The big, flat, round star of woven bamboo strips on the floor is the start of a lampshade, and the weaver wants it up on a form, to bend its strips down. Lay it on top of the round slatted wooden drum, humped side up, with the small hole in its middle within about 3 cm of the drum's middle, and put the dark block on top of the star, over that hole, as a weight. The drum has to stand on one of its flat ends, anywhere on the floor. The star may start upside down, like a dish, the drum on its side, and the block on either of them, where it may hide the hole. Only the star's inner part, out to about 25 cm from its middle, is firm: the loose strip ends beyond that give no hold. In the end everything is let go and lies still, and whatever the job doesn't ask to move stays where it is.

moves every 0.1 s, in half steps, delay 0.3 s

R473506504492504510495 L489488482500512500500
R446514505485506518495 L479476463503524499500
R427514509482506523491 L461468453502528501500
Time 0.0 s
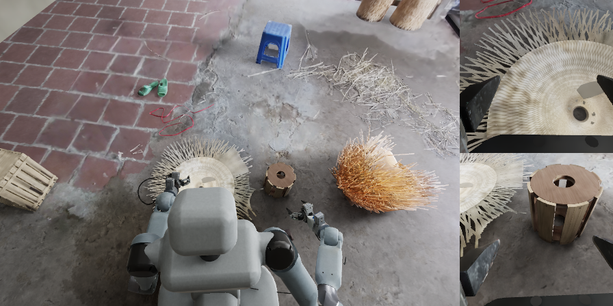C558 R595831368464555575590499543102e589759233 L429833415507558581600501491102e413789264

R427514509482508523494 L466470451502530501500e393440466
R429512512484508522491 L467466453502530501500e394432471
R427512509484506524494 L466470451501528503500
R429512510482506523491 L468470451502528501500
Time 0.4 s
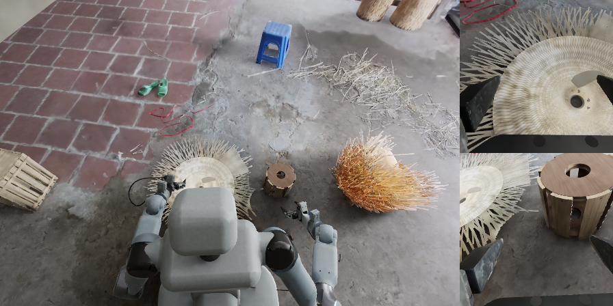C558 R586834369461559571591515538094e588761235 L425829408522557579597499474102e400783260

R431514511482508523494 L468472449500530500500
R427512511484508524492 L463472452500528500500
R429514510484508524494e504512518 L463474454502528501500
R429512510482506521491e512506521 L463476452502528501500e446432492
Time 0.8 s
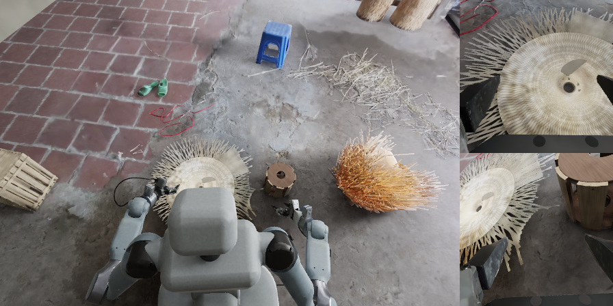C558 R572837370455561565589535529085e586765237 L420822398539555574589499453102e382770255

R431518504480504521494 L463476452500528500500e451434496
R427514509482506523492 L474488470499516502500
R429516510482508523494e527498526 L484500492
R430518506482506521491 L499504497
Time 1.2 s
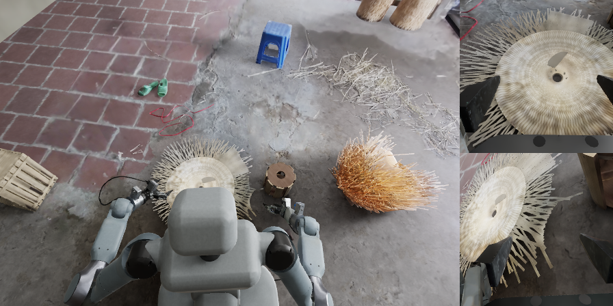C558 R557840372447561559582554517074e585769241 L414815387556554563574500433102e371757252

R432520502480504521494
R429520504480506523491e534496537
R433520505480506521494
R432522502480506521491
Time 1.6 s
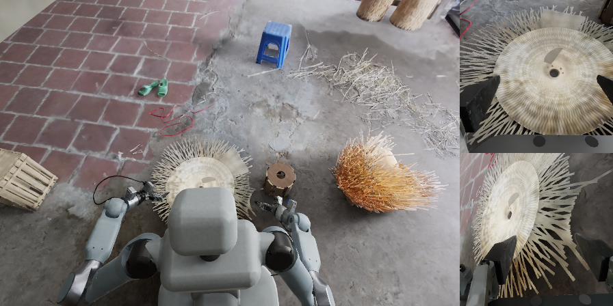C558 R545842374441559555574568506066e588770246 L412814386557554562574500432102e368754252

R430518506482506523494e505514535
R431518504482506521491e505514535
R435522506480506521494
R439526505485506520492
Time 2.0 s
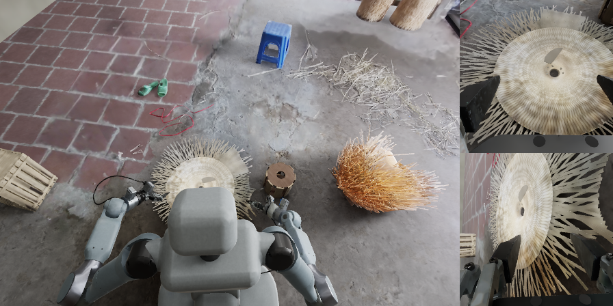C558 R531846375435556551561579492057e591771252 L412814386557554562574500432102e368754252

R445530507489504521494e494518536
R458542505493504521500e511510544
R471552505498502518500
R481560500501500515500
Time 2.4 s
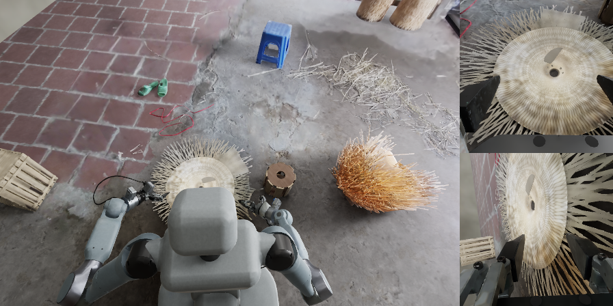C558 R519849376429551548548586480048e589776258 L412815386557554562574500432102e368754252

R489556501503500511500e505510548
R495548503503500509500e515502549
R499532497
R499526497501500503500
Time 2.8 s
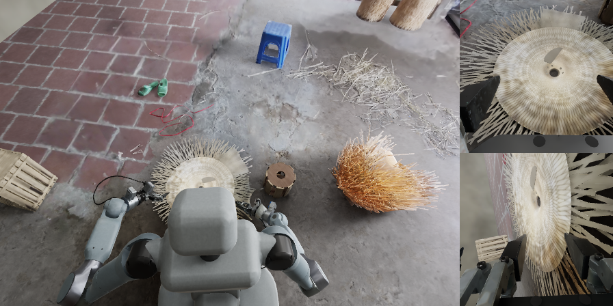C558 R513858377423541549536591480045e588778266 L412815386557555562574500432102e368754252

R499522502503500505500
R497524501503500505500e509500535
R497522501e515496537
R499520497501498503500
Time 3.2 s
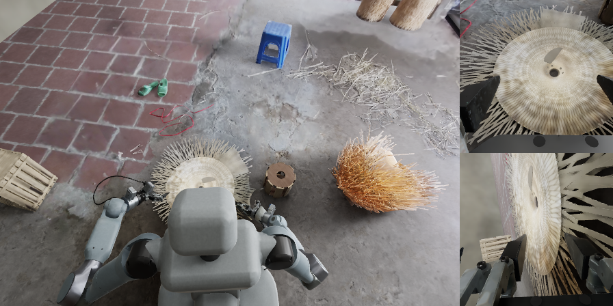C558 R512864378421536550532593482045e590779272 L412815386557554562574500432102e368754252

R499516497
R500518500501500503500
R497516501503500503500e500502525
R497510501e504500520
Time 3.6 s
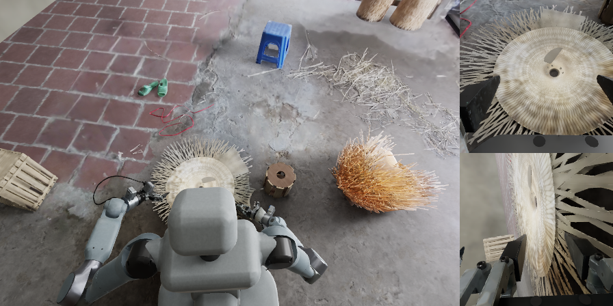C558 R512867378420533550529594483045e590779278 L412815386557554562574500432102e368754252

R499506497
hold
hold
R492522504
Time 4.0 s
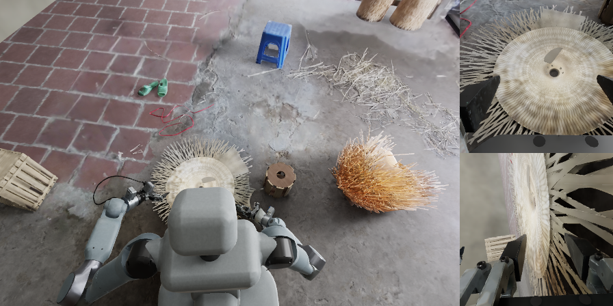C558 R511870378420531551527595484045e589780281 L412815386557554562574500432102e368754252

R484544509
R466538520
R457524528
R453510533
R458508526
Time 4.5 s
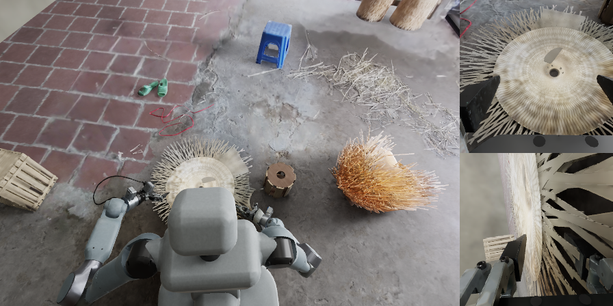C558 R509874379420531551527595485045e586782284 L412815386557554562574500432102e368754252

R468508521
R482506511e497500522
R484504509e499498521
R485506508
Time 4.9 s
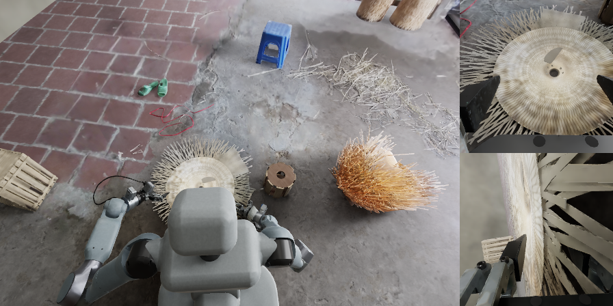C558 R500877385420531551527595485045e580786289 L412815386557554562574500432102e368754252

R484504509
R484504509
R485504508
R485504508
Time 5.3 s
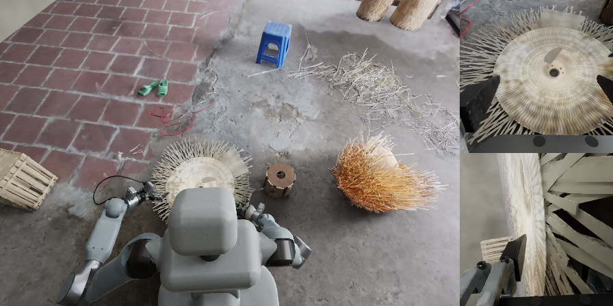C558 R498877387420531551527595485045e579786292 L412815386557554562574500432102e368754252

R485504508
R489502507
R495502503500500500460
R497502501500500500460e506496508
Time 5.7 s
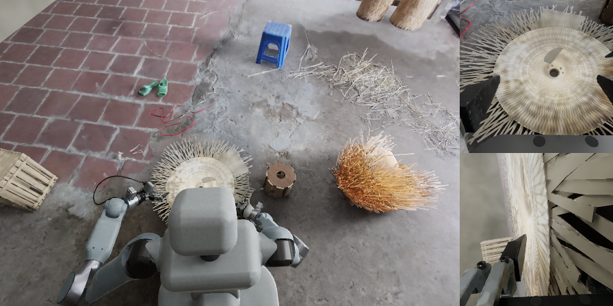C558 R495878388420531551527595485045e577787293 L412815386557555562574500432102e368754252

R496500499500500500466e506496508
R499502497498498499482
R501506496498498499483
R501506496498500499483
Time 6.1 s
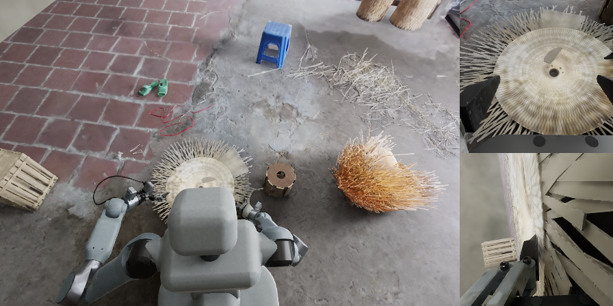C558 R494878389420530551526595485017e576787295 L412815386557555562574500432102e368754252

R501506496
R501506496
R501504496
R501504496
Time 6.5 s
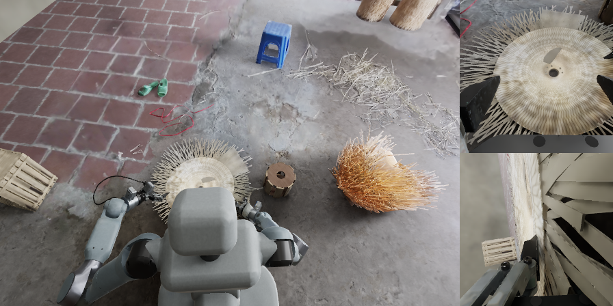C558 R494877389419530551526595485017e576787295 L412815386557555562574500432102e368754252

R501504496
R501504498
R501504498
R501504498
R501504498
hold
R497462514498496493490
R494422530496492486490
R492390542501490485490
R490374547504492489490
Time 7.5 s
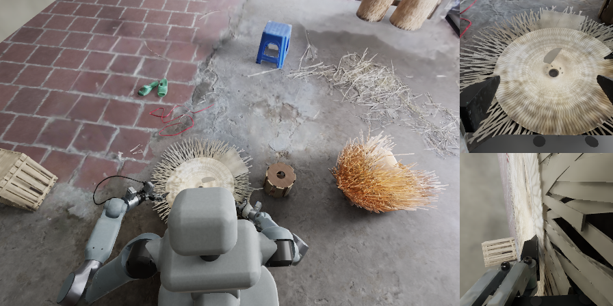C558 R494877389420532550527595483017e578786295 L412815386557555562574500432102e368754252

R489364551506492489490
R488358555508490488490
R492358554511488487490e552456539
R495354553513488485490e554450548
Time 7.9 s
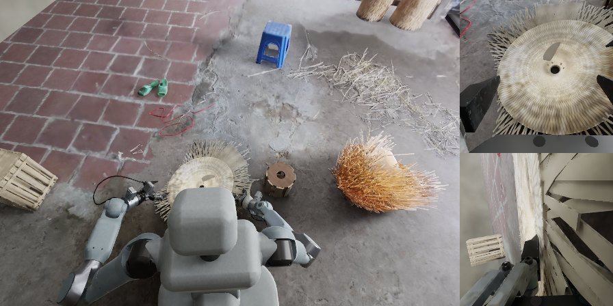C558 R495863394422546544542589481015e589780293 L412815386557555562574500432102e368754252

R499358546512486483490
R495354539512486483490
R502352539514484484490
R506348538516482484490e544430563
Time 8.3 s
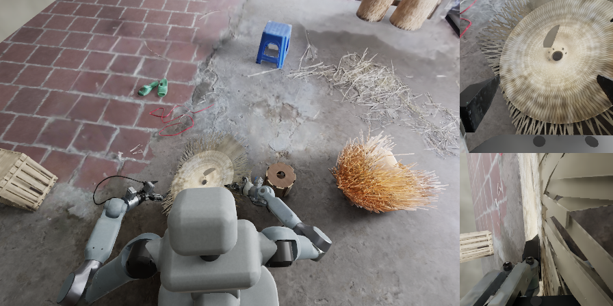C558 R497842401427557539557581486014e599772299 L412815386557555562574500432102e368754252

R512352534515480480490e547418568
R519358525517478474490
R518368516516476476490
R516376514516474478490
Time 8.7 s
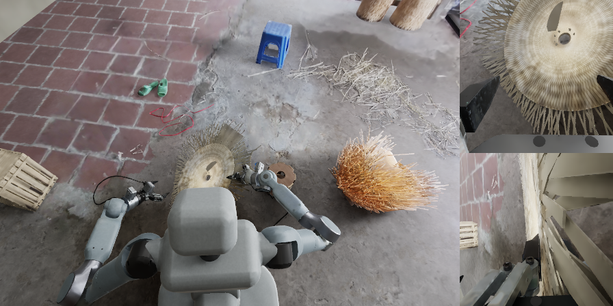C558 R502821406435568533571570496014e606761308 L412815386557555562574500432102e368754252

R503416511511484491490e528420543
R492452510508494501490
R481478500503498505490
R478476501502498507490
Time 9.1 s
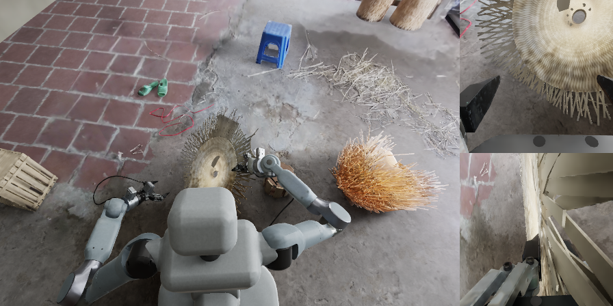C558 R509802408444578530583555512014e612747318 L412815386557555562574500432102e368754252

R480474504504498508490
R480474504504498508490
R488480504
R492488504
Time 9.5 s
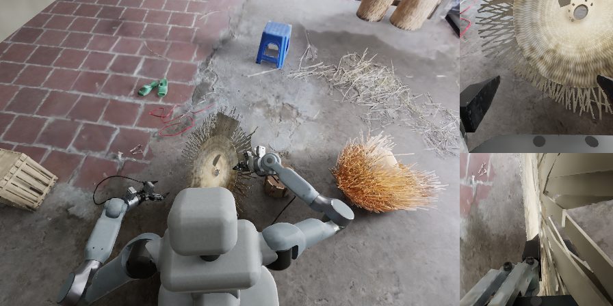C558 R510801408445578530583554514014e614743320 L412815386557555562574500432102e368754252

R493492502
R496496501
R498496499
hold
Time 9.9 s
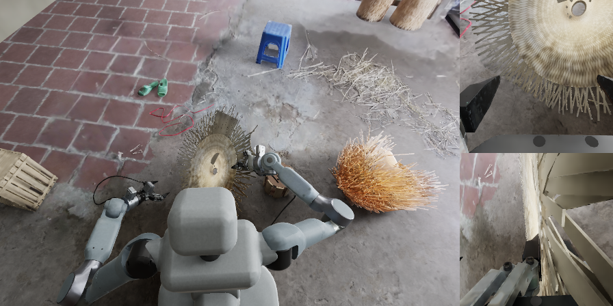C558 R508798408443576530582555515014e614743320 L412815386557555562574500432102e368754252

hold
hold
hold
R517470499504488487490
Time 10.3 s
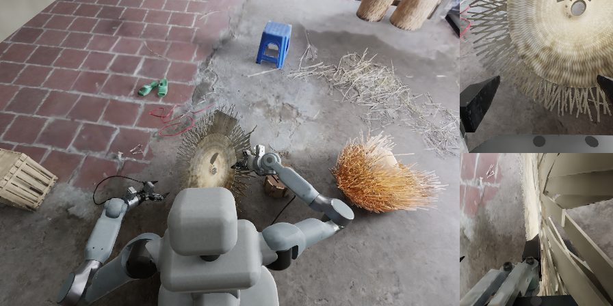C558 R507798408443576530582556515014e614740321 L412815386557555562574500432102e368754252

R534438499508478475490
R544418506514472471490
R547422503516470472490e509274535
R553426499517466470490e489258520
R565420503519464468490e467242504
R571414507522462467490e454252487
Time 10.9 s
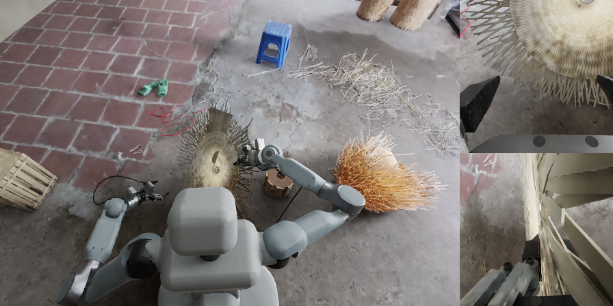C558 R511787408448581527584545529014e617718327 L412815386557555562574500432102e368754252

R580414506522462465490e445274469
R584420507523464468490e449318456
R571430507522466473490e461376453
R550446502518470479490
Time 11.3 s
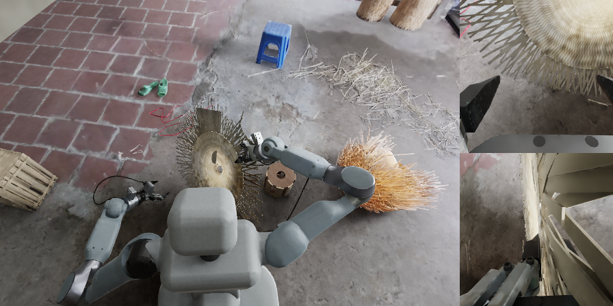C558 R514776406453585523580530552014e614685330 L412815386557555562574500432102e368754252

R537452498516470482490
R530450498518468485490e491460463
R527450496517468487490e486454461
R527448501519470487490
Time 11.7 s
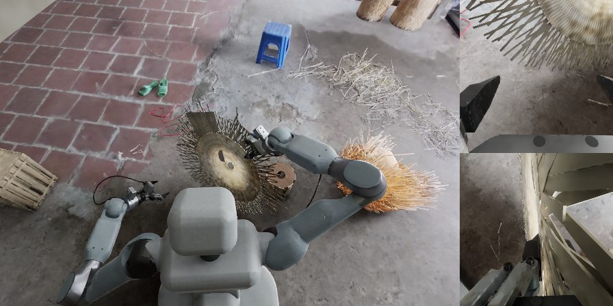C558 R525763406462589525566508574014e607661322 L412815386557555562574500432102e368754252

R523448499521470488490
R519448500524470491490e493468451
R516448501524470491490e489466450
R521460501527474490490
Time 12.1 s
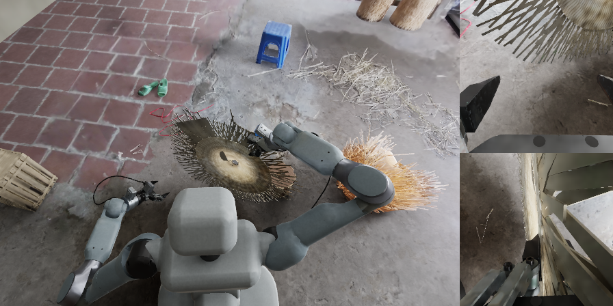C558 R529753404463589527546492588014e606654315 L412815386557555562574500432102e368754252

R518470502528474492490
R515492499529476495490
R516508501532478494490e529526463
R513532504533480496490e535540470
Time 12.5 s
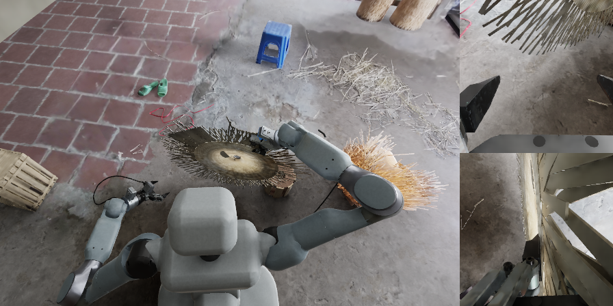C558 R532743403461585535522471593014e608652305 L412815386557555562574500432102e368754252

R511548506535482497490
R510564508534486499490
R508572507534490499490
R506550502519496500490
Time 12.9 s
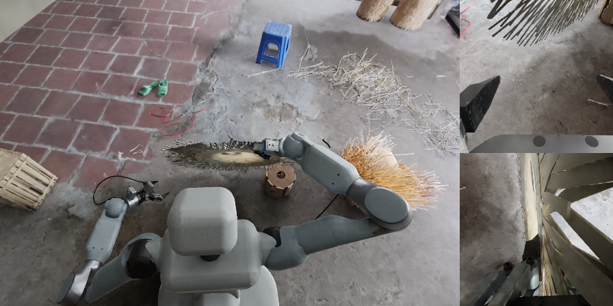C558 R534746404458578547507451587014e613658299 L412815386557555562574500432102e368754252

R507554498516498501490e534570494
R511560510527496501490e539588492
R513562506522500503490
R513564498521500501490
